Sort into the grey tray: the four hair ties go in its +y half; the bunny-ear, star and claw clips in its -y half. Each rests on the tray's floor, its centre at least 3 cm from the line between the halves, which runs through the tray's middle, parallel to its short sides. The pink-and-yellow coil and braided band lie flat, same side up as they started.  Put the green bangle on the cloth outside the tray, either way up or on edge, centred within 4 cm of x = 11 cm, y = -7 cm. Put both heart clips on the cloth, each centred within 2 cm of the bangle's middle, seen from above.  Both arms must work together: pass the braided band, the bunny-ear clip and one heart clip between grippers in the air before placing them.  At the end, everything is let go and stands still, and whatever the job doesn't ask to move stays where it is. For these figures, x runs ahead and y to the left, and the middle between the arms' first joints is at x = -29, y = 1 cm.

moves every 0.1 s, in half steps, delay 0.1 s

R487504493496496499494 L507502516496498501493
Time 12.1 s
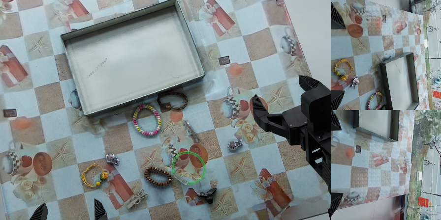C577 R555727316469556577592497539094e600685189 L453731258493558581600501509095e469664131

R476508487492494500494 L514502530489496502494
R457510483486490499478 L525498554485494501480e470566553
R446512476482486498480e529510547 L531498568483494503482e467586579
R441508477484486499485e530510551 L535494575485498503487
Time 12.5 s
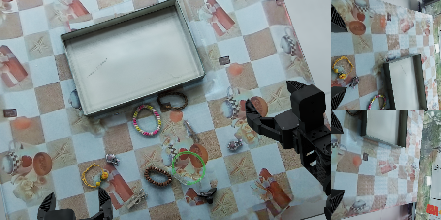C577 R549730312466563570590501543082e599686192 L456733264488567574599503513083e468672138

R447514479485488495474 L535496575485496501475
R438518475484490497479 L535500575484496501480
R436518474484492497485 L533502576484496501485e517568634
R457514483488494498494 L521498554491498502494e501540590
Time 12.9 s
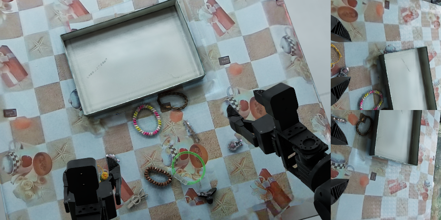C577 R539734307463571560587503549057e601689200 L463735275486575564599506515060e470687157

R456516485489496496486e484514537 L519504553492500500478
R450526477486496491487e473516541 L527518555484500497479
R440530473486494489490 L534514571482500496484
R457518483491498494500 L520508549490500498494
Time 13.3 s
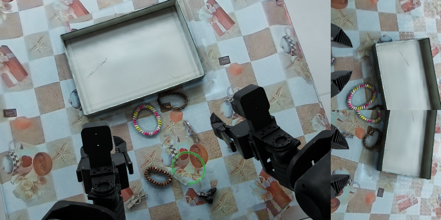C577 R529739302466579551585504552042e594692208 L469737287486582555599506515038e473695179

R462518486491498494500 L506512540493502496491
R466522485491500492500e470508524 L511518533491504494492
R463520484493500492500e473506523 L509516533493502496494
R474520488493500492500 L506514528495500497500
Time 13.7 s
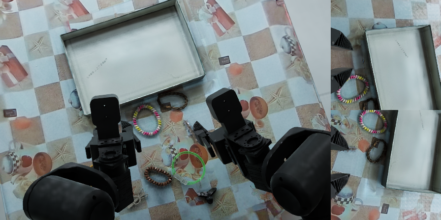C577 R521743298470584545585503552040e587694212 L473740295490586550599504513029e470696193

R474514488495498495500 L508512522495502495500
R481508494496498497500 L503508517
R487508495496500497500 L500506510
R489508496497500495500e498502518 L501508506498500498500e473498511
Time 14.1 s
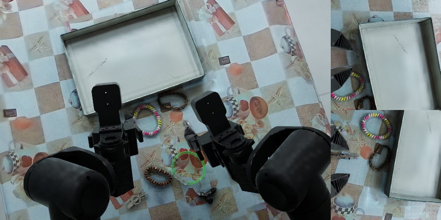C577 R517746296473586542585501552040e582695214 L474742299493588548599502512028e468696198

R487508493e504502521 L503508507e465498511
R492510500499500496500 L494510507
R489510496 L503510507498502500500
R489506496498500498500 L501508504
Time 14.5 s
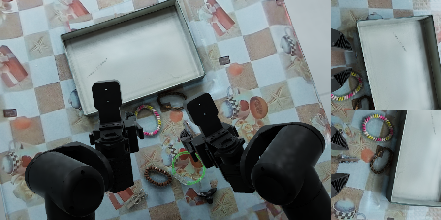C577 R515748295475588541585500552040e582695216 L475744300494588547599501511028e464696199

R496502499e505500513 Le476498505
Re509500514 Le477498501
R504502503 L496502499
hold
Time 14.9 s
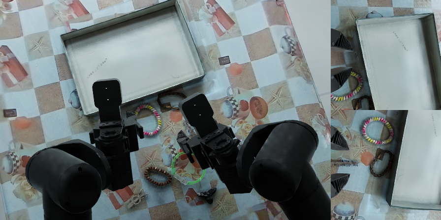C577 R514748294475588540585500552040e581695218 L475744300495588546599500511028e461695200

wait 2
R502508500
R502514500
R502516500
R500516500e526498522
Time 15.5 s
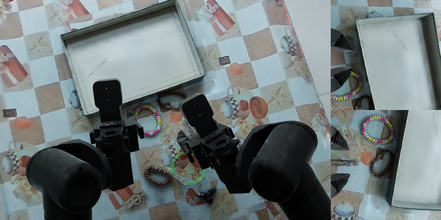C577 R514750294476588540585500552040e583695218 L475744300495588546599501511028e461695200

R502516502e533498527
R505518505
R500514502500498500500
R500514500
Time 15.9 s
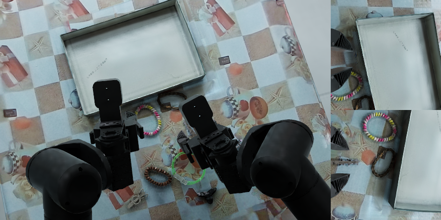C577 R514753294475588540585500552040e587695222 L475744300494588546599501511028e461695200

R501514504e527496526
R500510502e528494530
R505508503
R500506500
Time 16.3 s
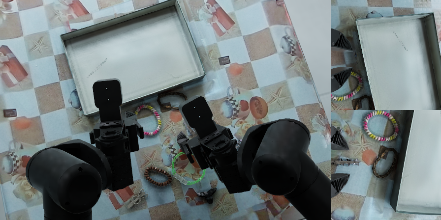C577 R514755295475588540585500553040e592694225 L475744300494588546599501511028e461695200

R500506500
R500506502e518494522
R502506502e521494527
R503508505
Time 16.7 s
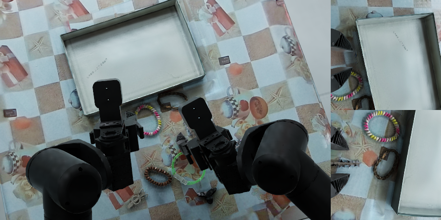C577 R514756295475588540585500553040e593693227 L475744300494588546599501511028e461695200

R500506500
R500500500
R500500500
hold
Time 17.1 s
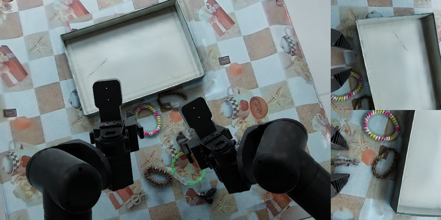C577 R514756295475588540585500553040e595693228 L475744300494588546599501511028e461695200

hold
R500498500500500500492
R500494500500500500492
R500496500500500500484
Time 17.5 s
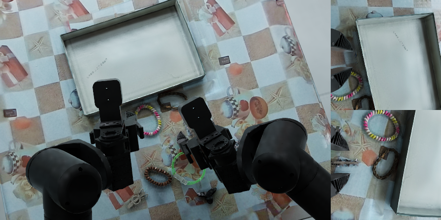C577 R514756295475588540585500553036e595693228 L475744300494588546599501511028e461695200

R500496502500502502484
R500498502500500502484
R500498502500500500485
R502500502502500500488
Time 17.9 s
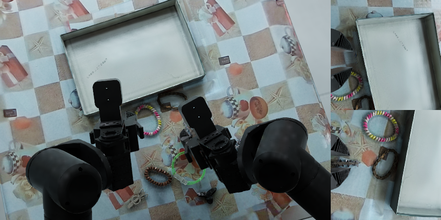C577 R513756295475588540585501553017e594693228 L475744300494588546599501511028e461695200

R502500500502500500490
R502500498500500500492
R500500498500500500495
R500490498500500500495
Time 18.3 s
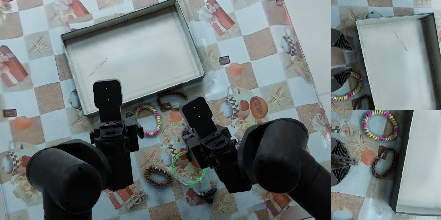C577 R513756295474588540585500553011e595693228 L475744300494588546599501511028e461695200

R500482498
R498466502e503498513
R498458502e505496517
R500460508
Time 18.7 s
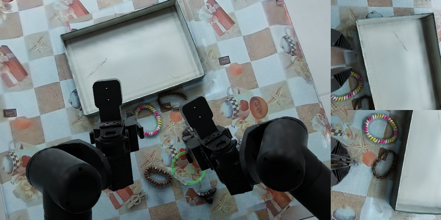C577 R514752294475588540585501553011e595693229 L475744300494588546599501511028e461695200

R499466506
R497478505
R497490505e505496513
R497496504e507496514
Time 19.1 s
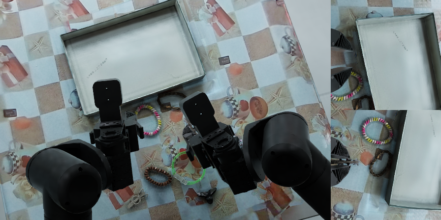C577 R514747295475588540585501553011e595693230 L475744300494588546599501511028e461695200

hold
hold
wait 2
R499488514500506498490
R499478526501512494490
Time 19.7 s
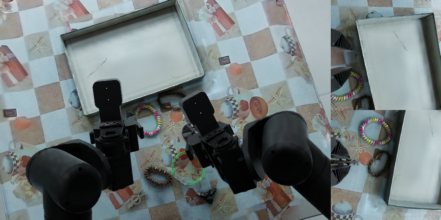C577 R514746295475588541585500552011e595693232 L475744300494588546599501511028e461695200

R490468549503520495490
R489466561503524496490e460498543 Le467496501
R488468559503522496490e473492551 Le458494503
R492482566503522495490 L494504499
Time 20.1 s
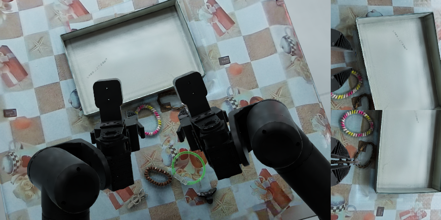C577 R513740305485588545592496539011e586693236 L475744300495588547599500511028e459695200

R484490566500522500490
R489490573500524500490
R496494548500516500490e489488543 Le464492505
R492502547499514504490e501484545 Le456490505
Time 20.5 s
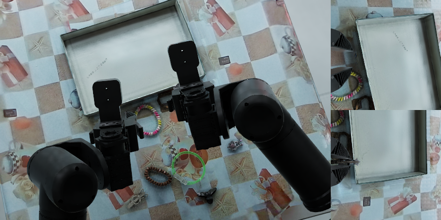C577 R511738318493588547597494525011e578691244 L475744300495588547599500511028e455695201

R495512560500518502490 L496502499
R489510571499520504490
R489506541499512504490e493484535 Le472492504
R495526532499508504490e508486532 Le466490505
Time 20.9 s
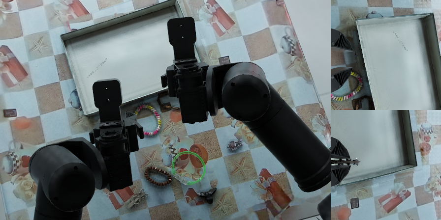C577 R509740329496588547599497513011e576688252 L475744300495588547599500511028e450693201

R497552532499508504490 L496502501
R501542525500506502490
R498540508
R494548501e507492514 Le483494503
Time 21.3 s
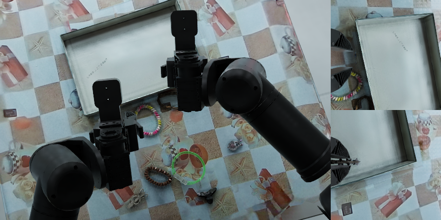C577 R509748335497588547600500508011e576686256 L475744300494588546599501511028e446692202

R497540495e513492517 Le481494502
R504522499
R498506500500500500514
R500502500500500500510
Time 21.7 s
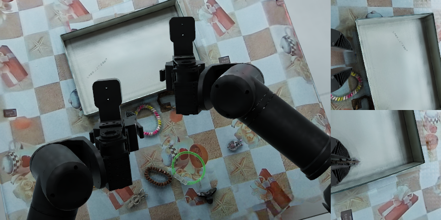C577 R508754334496588547600500508011e578685258 L475744300495588547599500511028e444691202

R500498502500500500508e511492515
Re513490517
R501488504 L510494502500500498500
R498478500 L520488504503502496500e495498505
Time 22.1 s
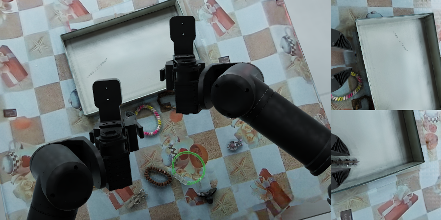C577 R509754334497589546600500508020e579684260 L475744300495588546599500511028e444691202

R498466500 L527496508e500498508
R499462504 L525506507
R499466504e515490515 L523512505
R497472504e515488517 L522510505
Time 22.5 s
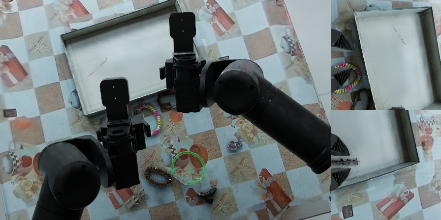C577 R509748334497589546600499508020e580684261 L479744301496588547599499510028e445692203

R499480504 L514506503
R496486499 L510508502498500500500
R498488500 L504512503e490496510
R498486502 L504514503e488494508
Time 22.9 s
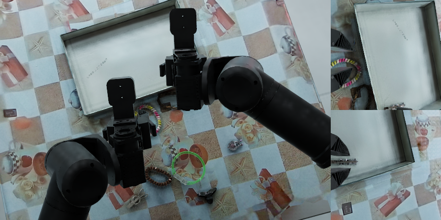C577 R509745334497589546600499508020e582682263 L482746302496588547599499510028e446692204

R498484502e510490512 L502514500
R500486502e511490515 L504514501500500502500
R500490502 L502508500
R498496500 L504502501
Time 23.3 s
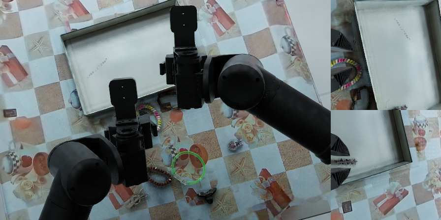C577 R509743334497589546600499508020e583681265 L482749302495588546599500510028e445691205

hold
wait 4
L502504500
L500510500
L500516500
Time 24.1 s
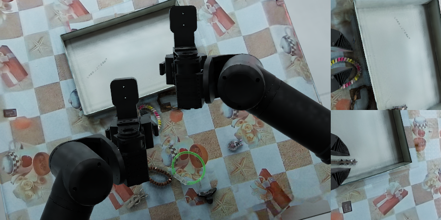C577 R508742334497589546600500508020e583681265 L482749302495588547599500510028e445691205

L500516500
L498516500
L498516500
L498516500
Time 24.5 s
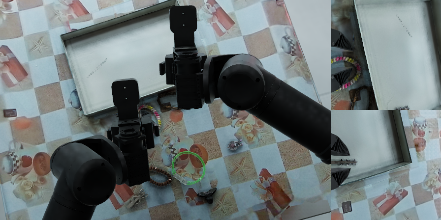C577 R508742334497589546600500508020e583681265 L483752303495588547599500510028e445691205

L498516498e489496504
L498512500e487494505
L498510498
L500506498
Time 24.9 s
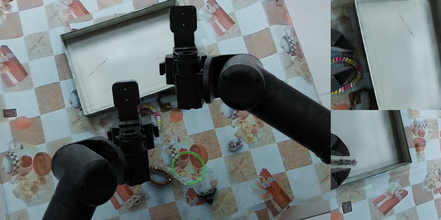C577 R508742334497589546600500508020e583681265 L483755303495588547599500511028e444691206

L498508498
L498508500
L498508498
L497510495
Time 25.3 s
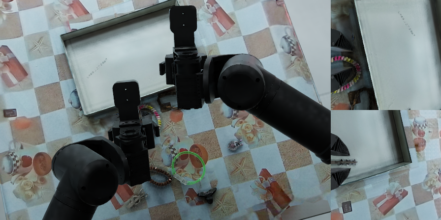C577 R508742334497589546600500508020e583681265 L483755303495588547599500510028e444691206

L500500500
L500500500500500500500
hold
hold
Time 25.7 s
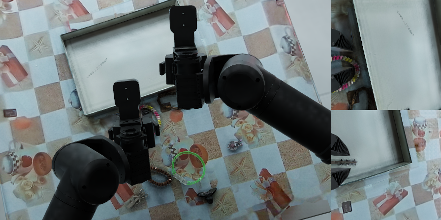C577 R508742334497589546600500508020e583681265 L483755304495588547599500511028e444691206

L498500498500500500492
L498498498500500500492
L500500498500500500484
L498500498500500500486
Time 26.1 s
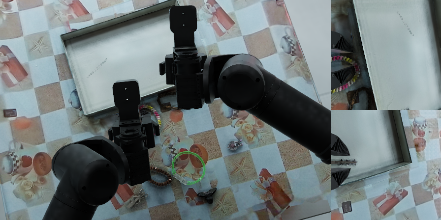C577 R508742334497589546600500508020e583681265 L483755304495588548599499511020e444691206

L498500498500500500488
L498500498500500500490
L500502498500500500493
L498502500500500500494
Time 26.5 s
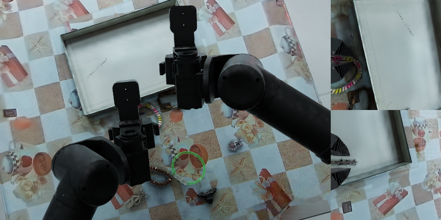C577 R508742334497589546600500508020e583681265 L483755304496588548599499510006e444691206

L498502500498500500495
L498502498498500500495
L498484498
L498468498
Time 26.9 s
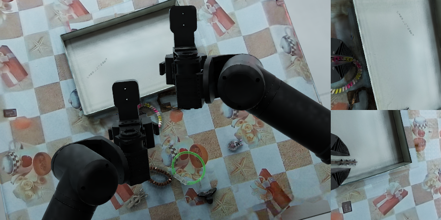C577 R508742334497589546600500508020e583681265 L483755303496588547599499510006e444691206

L500446502
L500432502
L501434506
L499444506
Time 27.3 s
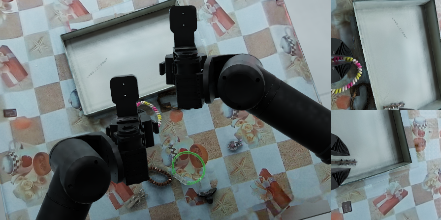C577 R508742334497589546600500508020e583681265 L483745303496588547599499510006e444691207

L499468504
L499488504
hold
hold
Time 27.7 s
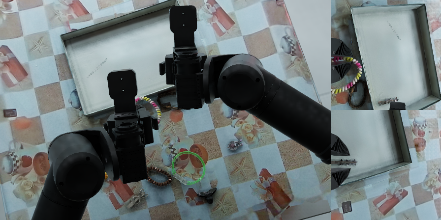C577 R508742334497589546600500508020e583681265 L483739303496588547599499511006e444690208

L496498507500504500495
L493496515500510500495
L481494533500520502495
L472492545500528502495
L464490556502532502495
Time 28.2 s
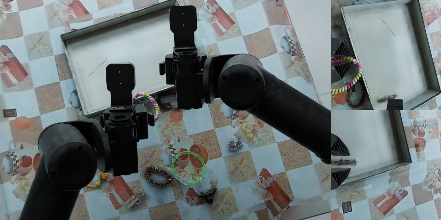C577 R508742334497589546600500508020e583681265 L482739306500588547600499502006e441689212

Re508490512 L459494559501534504495
Re509490514 L459498557499534504495
L461498559499534504495
L463510551501530504495
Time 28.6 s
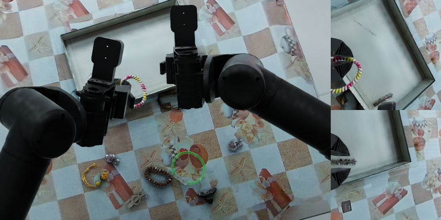C577 R509742335497588547600499508020e584680266 L475738318514588545597498474005e430677224

L468522546501528504495
L476546528499518504495
L482560517499510504495
L491562502
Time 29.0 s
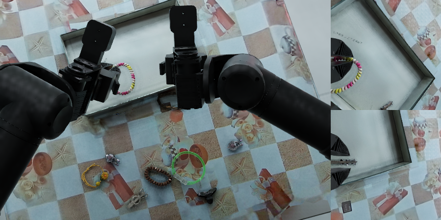C577 R508742334497588547600499508020e584680267 L470744327519588543591500458005e426669232

Re506490511 L498550500
R498500500500494498500e511488515 L500530500
R500498500503486496500 L501520496
R499498494503476495500 L500508498500500500514
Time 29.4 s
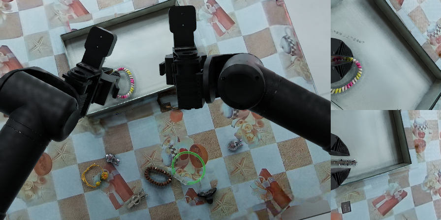C577 R508742334496588547599499511020e586678269 L469753327519588542590501457005e427670233

R502498492506468493500 L500504498500500500513
R500496492504462493500 L500502498500500500511
R500498490502460492500 L500502498500500500505
R500496490501462494500 L500488498
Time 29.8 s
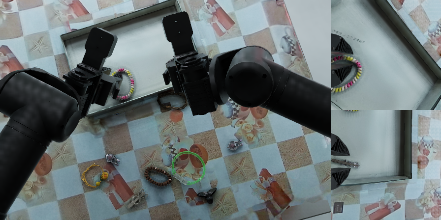C577 R508742332488588546594495535020e590675272 L470753327520588542590501457016e427670232

R501496488499462494500 L500472500
R501496486498462491500 L498448498502502498500
R501494486498462491500 L497432493505506495500
R499496484496462491500 L498442479508516491509
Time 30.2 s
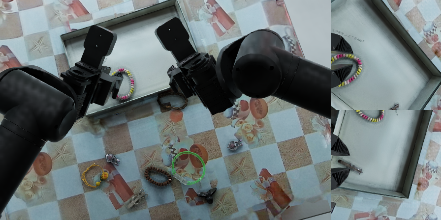C577 R507742328479589540580492560020e593669276 L470747326521588542590500456017e424668231

R502496482494462491500 L501458467511524488509
R502496482492462488500 L499476457511528486514
R504498482492464488500 L502484451511530486510
R500498482490464488500 L501490447513532486514
